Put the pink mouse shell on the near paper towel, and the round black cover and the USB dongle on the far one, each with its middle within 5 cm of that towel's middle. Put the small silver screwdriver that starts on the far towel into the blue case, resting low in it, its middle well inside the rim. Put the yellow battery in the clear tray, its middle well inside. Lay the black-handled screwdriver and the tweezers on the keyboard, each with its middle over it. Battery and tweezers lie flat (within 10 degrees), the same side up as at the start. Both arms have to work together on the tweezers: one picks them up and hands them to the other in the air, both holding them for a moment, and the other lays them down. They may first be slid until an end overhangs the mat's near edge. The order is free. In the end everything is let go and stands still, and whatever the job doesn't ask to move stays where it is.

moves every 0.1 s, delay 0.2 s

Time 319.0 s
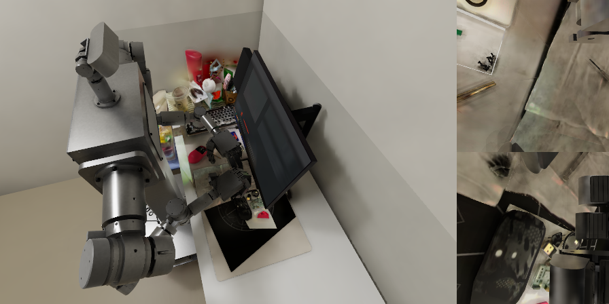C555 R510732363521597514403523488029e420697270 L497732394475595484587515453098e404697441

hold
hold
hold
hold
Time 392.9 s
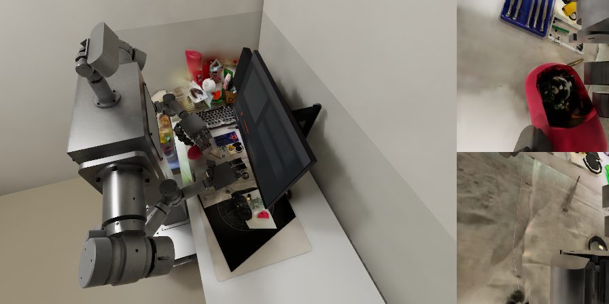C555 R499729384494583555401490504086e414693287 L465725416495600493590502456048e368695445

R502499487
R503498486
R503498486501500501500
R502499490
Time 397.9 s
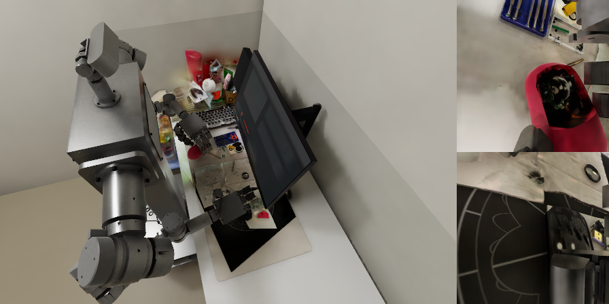C555 R506731351491580559401485504086e411692263 L465725416495600493590502456048e368695445

R500502500
R500502500
R500502500
R500503500
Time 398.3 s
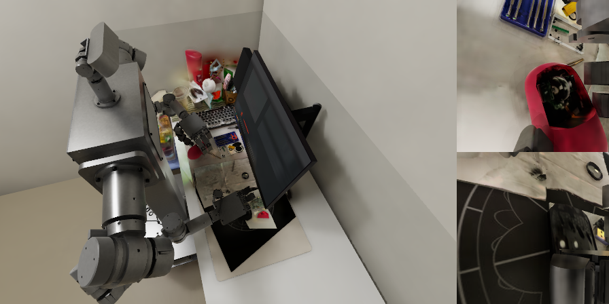C555 R506732351491580559401485504086e412693262 L465725416495600493590502456048e368695445

R500503500
R500503500
R500503500
hold
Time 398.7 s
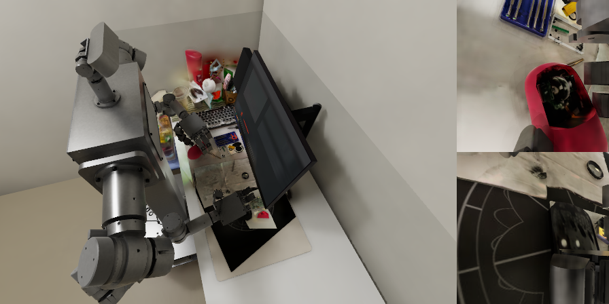C555 R506732351491579560401485505086e412693262 L465725416495600493590502456048e368695445

hold
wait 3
R504500500500497500500
R508500500500494500500
R509500501500494500500
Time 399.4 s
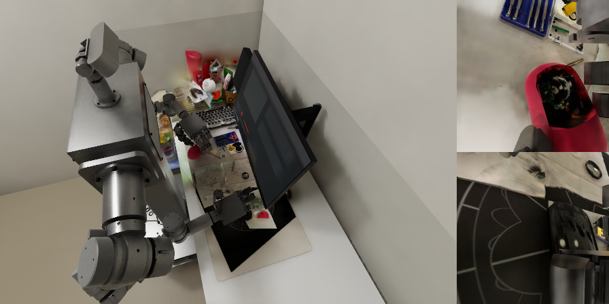C555 R507732351491579560401485505086e413693261 L465725416495600493590502456048e368695445

R510499502500494500500
R508500505499497500500
R505501507
R503500506
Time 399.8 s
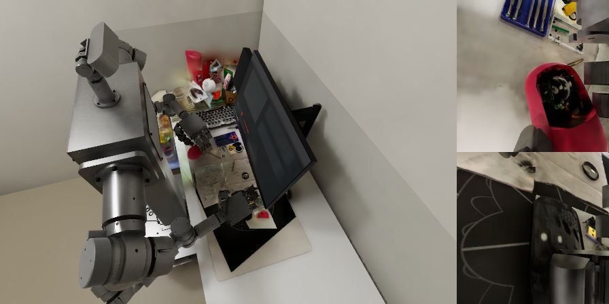C555 R511732352486580559401486496082e418695260 L465725416495600493590502456048e368695445

R501500506
R499500507501501500500e500501505
R498501507500502500500
R499501505
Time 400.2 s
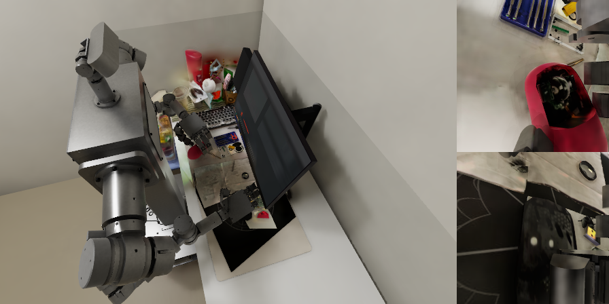C555 R512732353486580558401486496083e418696264 L465725416495600493590502456048e368695445

R499500505
R498500505500501500500
R498500505
R498501504
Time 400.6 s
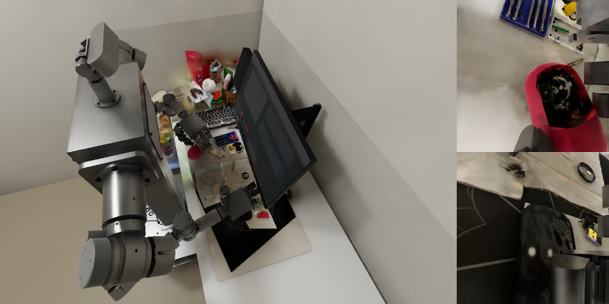C555 R512732356487580559401486498083e417696267 L465725416495600493590502456048e368695445

R498501504500501501500
R498501504
R498501503e503501497
R499500502e504502496
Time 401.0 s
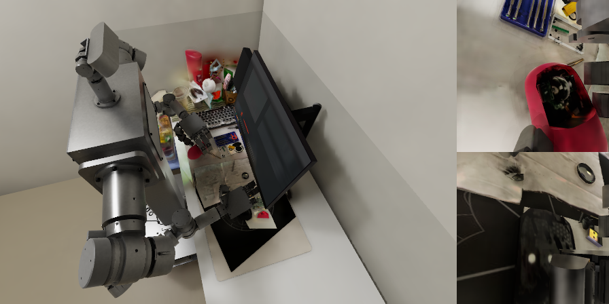C555 R512732357489580558401486500084e416695269 L465725416495600493590502456048e368695445

R499500503
R499501503
R498501502500501500500
R498500502
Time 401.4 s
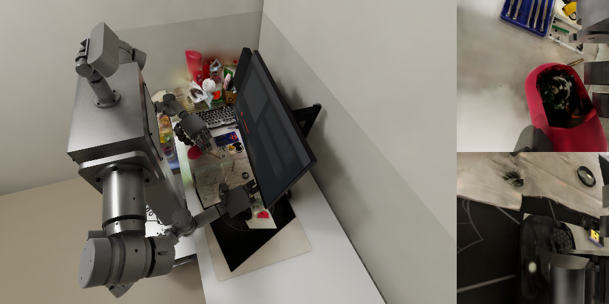C555 R511732359488580559401485500085e417696269 L465725416495600493590502456048e368695445

R499500503
R499501503
R498501502
R498500502
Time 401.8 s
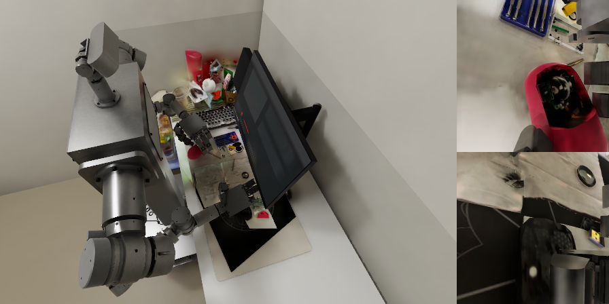C555 R511732359489580559401486501085e417696270 L465725416495600493590502456048e368695445

R499500503
R499501503501501500500
R499501502
Re497499503
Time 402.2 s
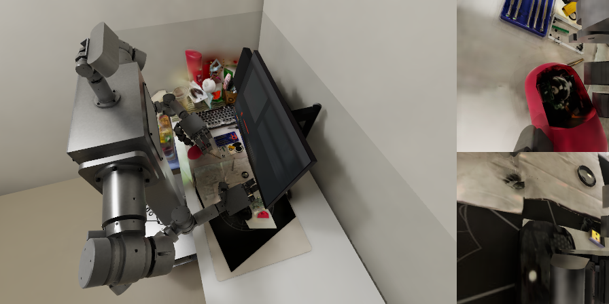C555 R511732360490580559401486502085e417696271 L465725416495600493590502456048e368695445

Re496498504
hold
hold
hold
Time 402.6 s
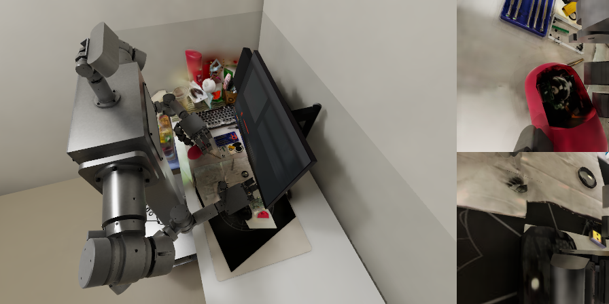C555 R510732361490580559401486502085e416696271 L465725416495600493590502456048e368695445

R498496499
R497492497
R496496495
R495501493
R497506495
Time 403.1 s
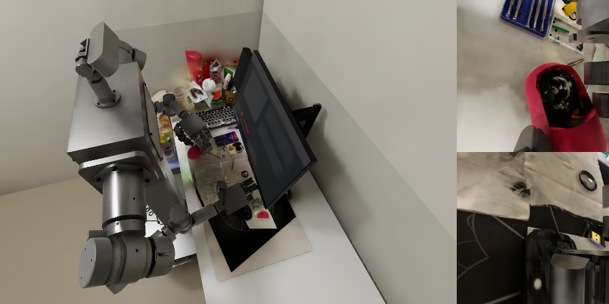C555 R509731361489580559401485501086e415695271 L465725416495600493590502456048e368695445

R500507499
R505504500
R508501498
R510500498
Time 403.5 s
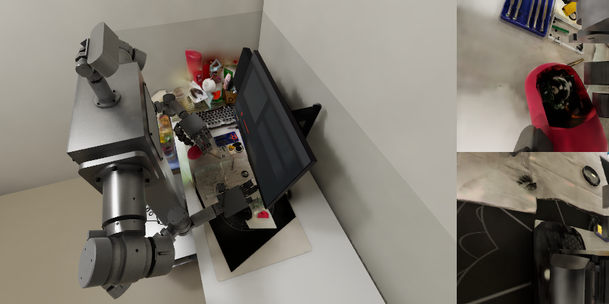C555 R509732359489579560401485502085e415695268 L465725416495600493590502456048e368695445

R511500499
R511500500
R511500500
R506494500
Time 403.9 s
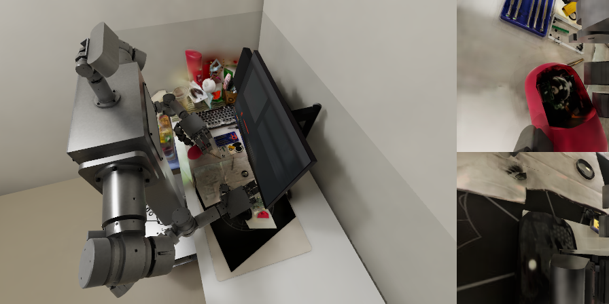C555 R512733358489579560401485501084e417696269 L465725416495600493590502456048e368695445

R501488500
R500491500
R497497502
R493500503
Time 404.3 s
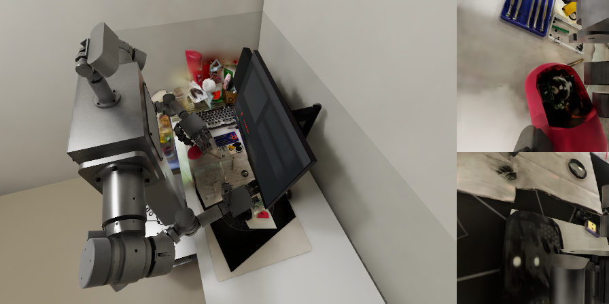C555 R514731358489580559401485501085e416695273 L465725416495600493590502456048e368695445

R492499503
R493499503
R495499503
R495500502
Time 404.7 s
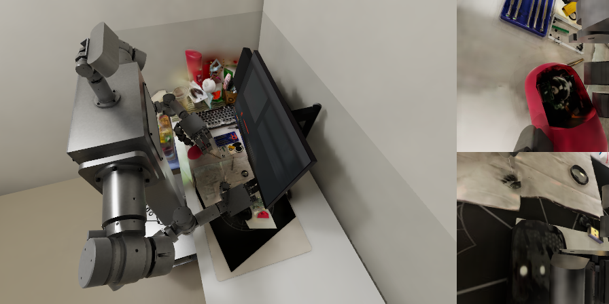C555 R512730359489580560401485501085e414694273 L465725416495600493590502456048e368695445

R496500502
R497500502
R497500502
R496500501
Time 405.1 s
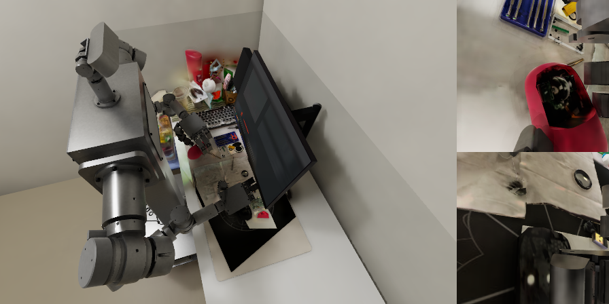C555 R510730360489580559401485501085e413694273 L465725416495600493590502456048e368695445

R496499501
R497499501
R498500502
R498500501
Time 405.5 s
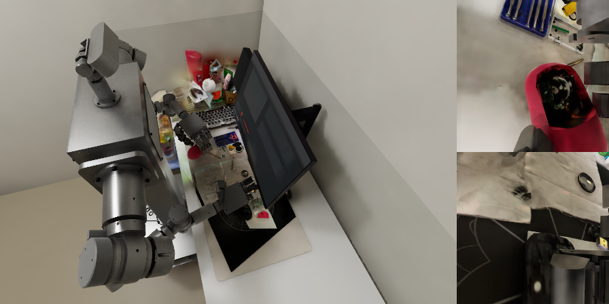C555 R509730361489580559401485501085e413694273 L465725416495600493590502456048e368695445

R498499501
R498499501
R498500501
R498500501
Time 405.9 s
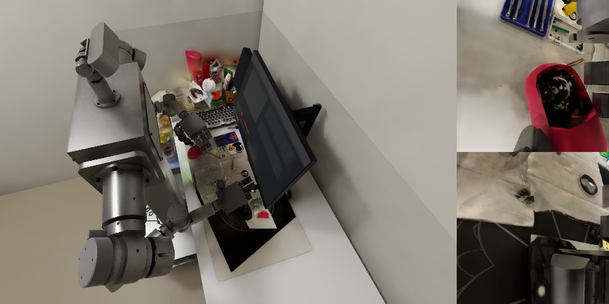C555 R507730362489580559401485501085e413694272 L465725416495600493590502456048e368695445

R498500501
R498500501
R498499501
R498499501
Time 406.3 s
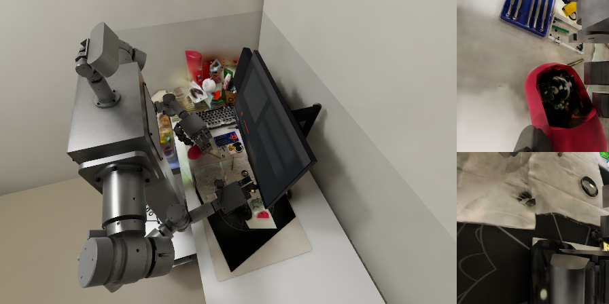C555 R507730362489580559401485501085e412694272 L465725416495600493590502456048e368695445

R498500501
hold
hold
hold
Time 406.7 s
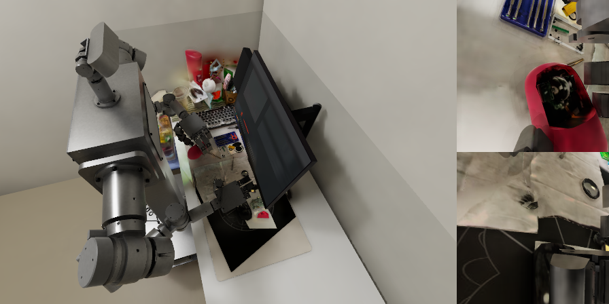C555 R506730362489580559401485501085e412694272 L465725416495600493590502456048e368695445

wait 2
R503501502
R505504504
R506504504
R506504504
R503504502
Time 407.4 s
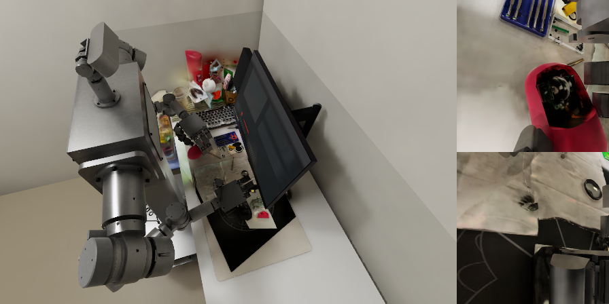C555 R506731364489580559401485501085e413694272 L465725416495600493590502456048e368695445

R501505500
R501505500
R501504500
R497502498
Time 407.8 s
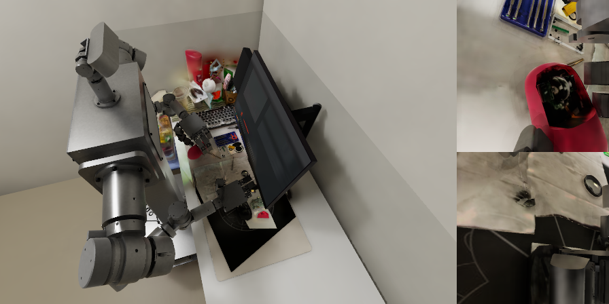C555 R508733365489580560401485501085e415695273 L465725416495600493590502456048e368695445

R493501495
R493501492
R494500491
R498500491
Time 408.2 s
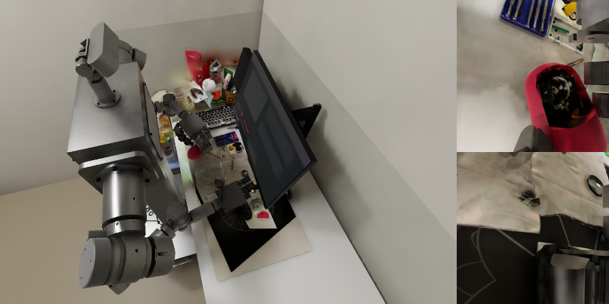C555 R506733364488579560401485501087e416695271 L465725416495600493590502456048e368695445

R501500491499501500500
R502500494
R501500495500501500500
R502500494
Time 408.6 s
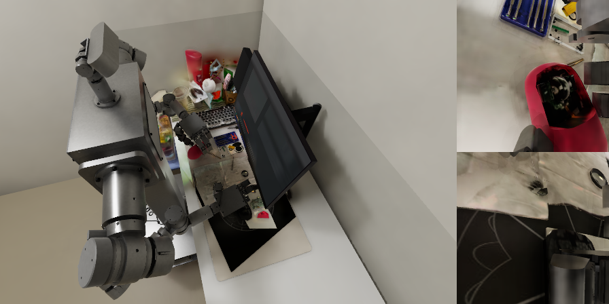C555 R506733360490580559401485502087e414695268 L465725416495600493590502456048e368695445

R502500493
R501500496500501500500
R501500497
R502500496
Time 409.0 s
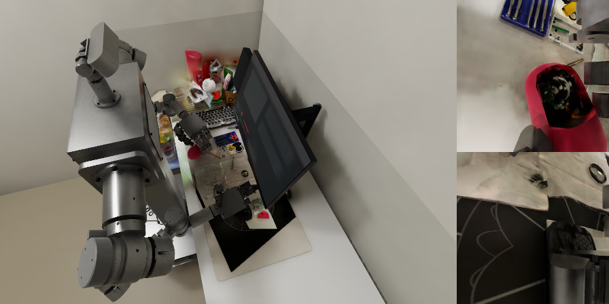C555 R506733357490580559401486503087e414695266 L465725416495600493590502456048e368695445

R502500496
R501500496
R501500497500501500500
R501494498
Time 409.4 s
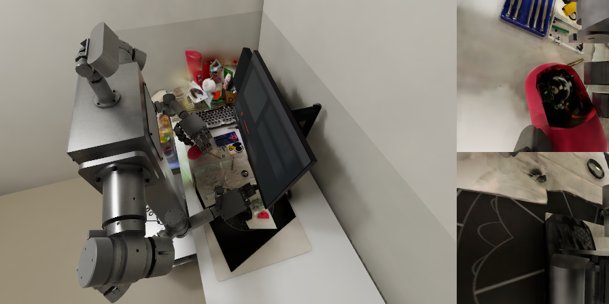C555 R507733356491580559401486504087e414694266 L465725416495600493590502456048e368695445

R500488499
R500490500
R500496500
hold
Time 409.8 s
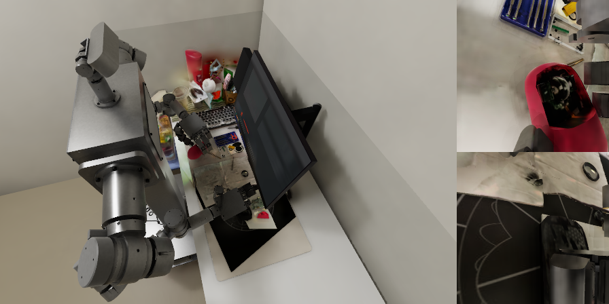C555 R507731355491580559401486504087e412693267 L465725416495600493590502456048e368695445

hold
hold
R500500505
R501501510
R501501511
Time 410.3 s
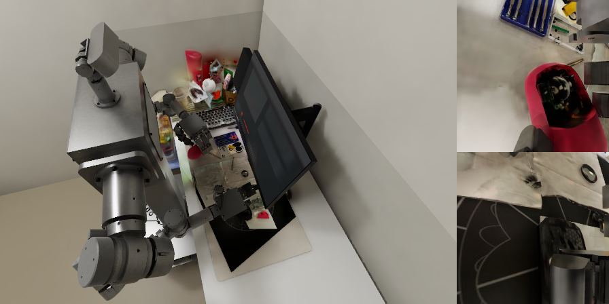C555 R507730355491580559401485505087e411693268 L465725416495600493590502456048e368695445

R501500510
R501500508
R500500506500499500500
R500501506
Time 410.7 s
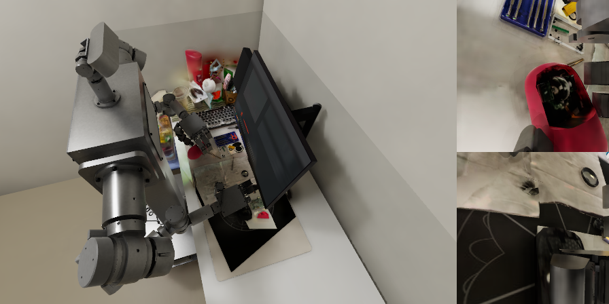C555 R507731359490580559401485504087e412693271 L465725416495600493590502456048e368695445

R501501506
R501501506
R500500506
R500500505
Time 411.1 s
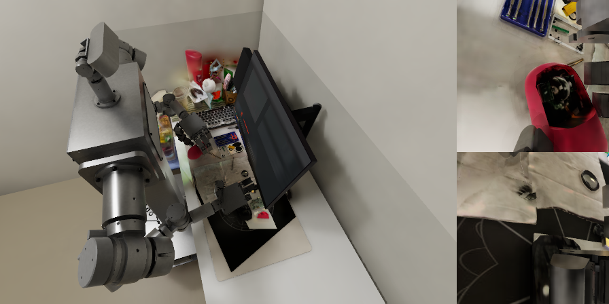C555 R507731362490580559401485504087e412694273 L465725416495600493590502456048e368695445

R501500504
R501500504
R500500503
R500502501
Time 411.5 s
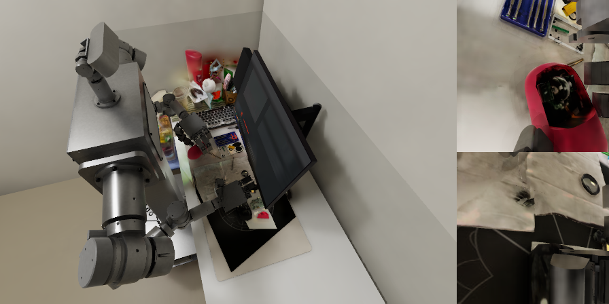C555 R507731364490580559401485503087e413694274 L465725416495600493590502456048e368695445

R500503501
R501502501
R501502500
R500502500
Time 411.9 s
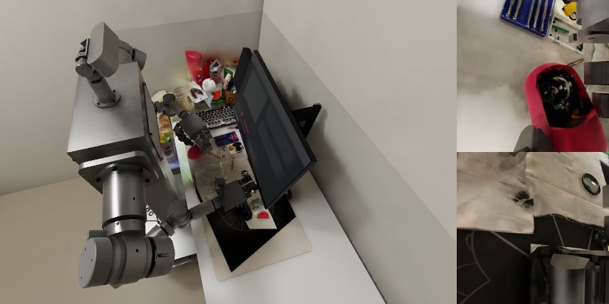C555 R508732364490580559401485504087e414694275 L465725416495600493590502456048e368695445

R500502501
R500501501
R500501500
R500502500
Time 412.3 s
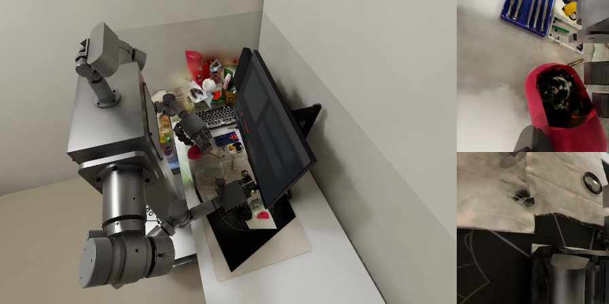C555 R508733365490580559401485504087e414695274 L465725416495600493590502456048e368695445

R500503500
R500503500
R500502500
R500502500
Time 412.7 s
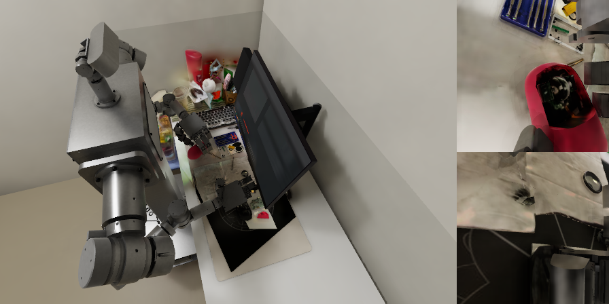C555 R508733365491580559401485504086e415695274 L465725416495600493590502456048e368695445

hold
hold
hold
hold
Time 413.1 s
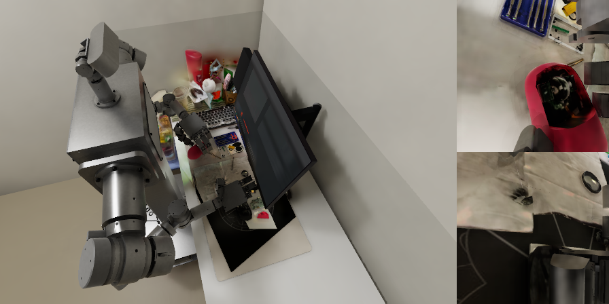C555 R508733365491580560401486504086e416696273 L465725416495600493590502456048e368695445

R498500499
R496501497
R496501497
R497500497
R497500497
R497501497
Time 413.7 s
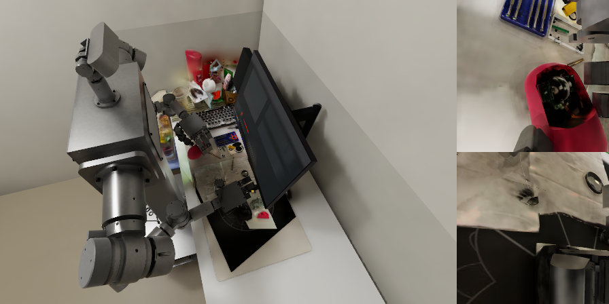C555 R507733364491580560401486504087e415695272 L465725416495600493590502456048e368695445

R498501497
R499500497
R499500497
R500501497
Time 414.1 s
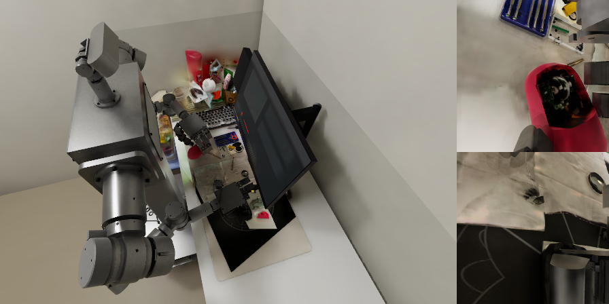C555 R506733363490580560401485503087e415695271 L465725416495600493590502456048e368695445

R500500498
R500500498
R500500498
R500500498
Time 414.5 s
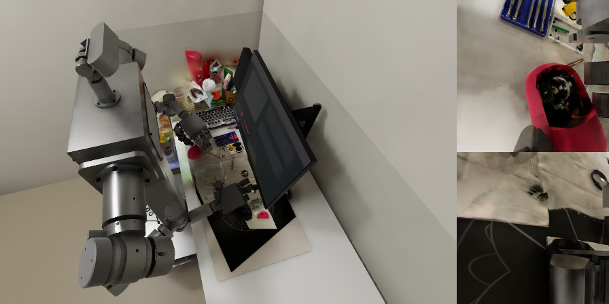C555 R505734362490580559401485503086e415695270 L465725416495600493590502456048e368695445

R500500498
R500500497
R501500497
R501500498
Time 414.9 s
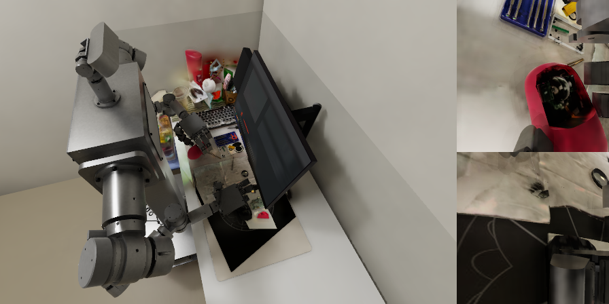C555 R505734361490580559401485503086e415695269 L465725416495600493590502456048e368695445

R500500498
hold
hold
hold
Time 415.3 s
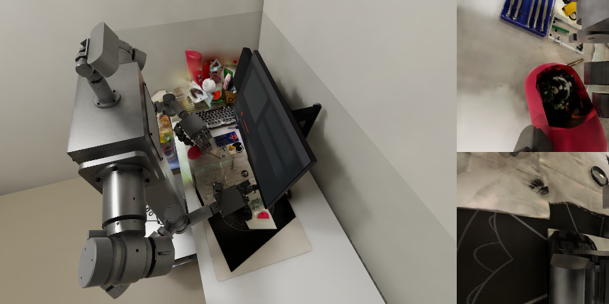C555 R506734360490580559401485504086e414695268 L465725416495600493590502456048e368695445

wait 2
R500494501
R500488503499500499500
R500491502
R499498507496500499500
R499501512493501498500
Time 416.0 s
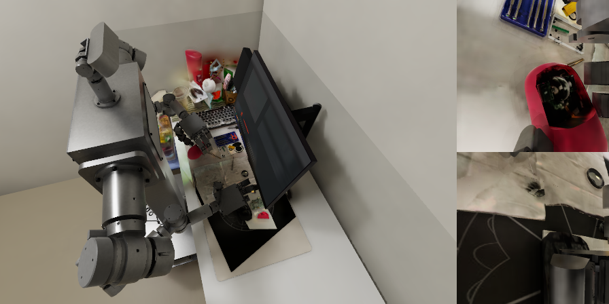C555 R506732360491581558401486504086e413694270 L465725416495600493590502456048e368695445

R499501515494502498500
R498502514493502498500
R498503514493502498500
R499504514494502498500
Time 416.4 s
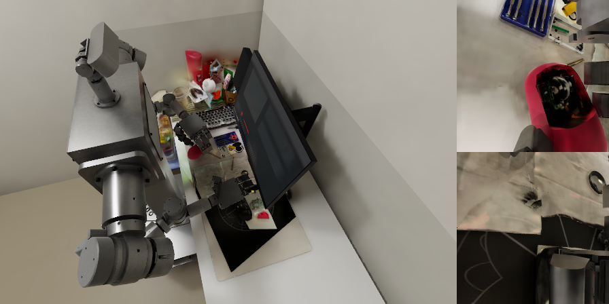C555 R505732364494586551401489506086e410692277 L465725416495600493590502456048e368695445

R500504511494501498500
R500505506
R500507502
R500504496
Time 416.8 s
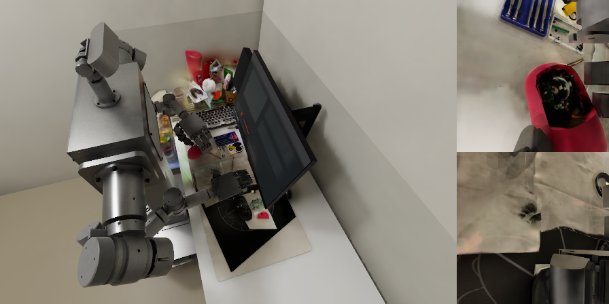C555 R505734369497591542401493509086e408690285 L465725416495600493590502456048e368695445

R500501491
R501500490
R501500490
R500500490
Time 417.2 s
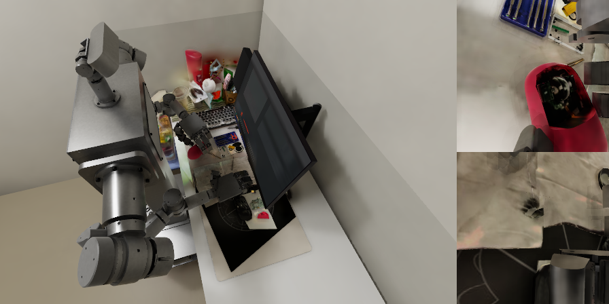C555 R505735368498591542401494509086e409691284 L465725416495600493590502456048e368695445

R500500491
R500500494
R500500495
R501500494
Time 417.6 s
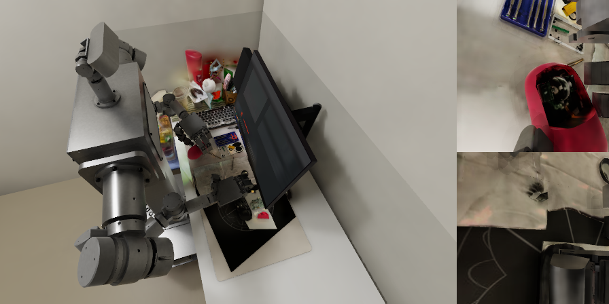C555 R505735364498591542401494509086e408690282 L465725416495600493590502456048e368695445

R501500494
R500500496
R500500497
R500500496
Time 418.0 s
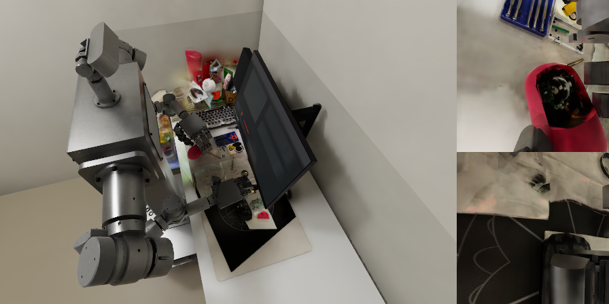C555 R505735361498591542401494509086e408690280 L465725416495600493590502456048e368695445

R500500495
R500500496
R500500497
R500494500
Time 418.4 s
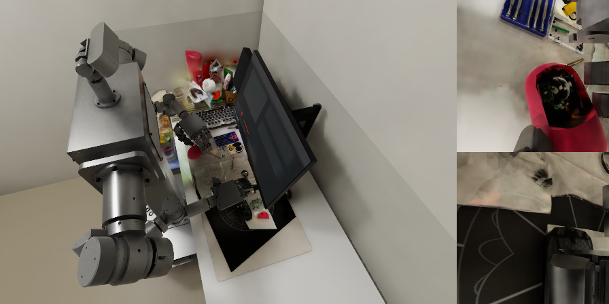C555 R505735360498591542401494509086e407690279 L465725416495600493590502456048e368695445

R501488502
R501490503
R500496502
hold
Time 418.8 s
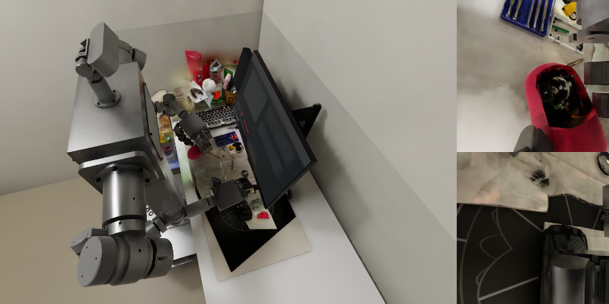C555 R506733359498591541401494509086e405689280 L465725416495600493590502456048e368695445

hold
hold
R500500506
R501501512
R501501514
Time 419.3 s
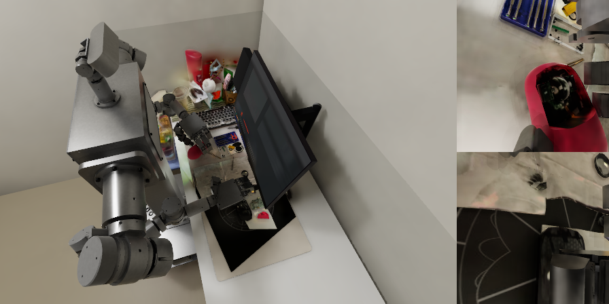C555 R505732360498591542401493510086e405688281 L465725416495600493590502456048e368695445

R501500510
R501500509
R502501513
R502501514
